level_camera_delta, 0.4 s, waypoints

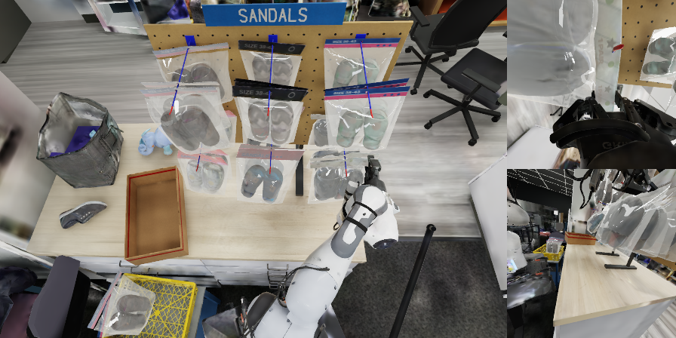R 372 991 577, 11 24 97, 0 -97 24, 46. Camera 1447, -6 87 49, 100 6 0

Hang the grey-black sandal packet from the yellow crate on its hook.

R501501515500500501521
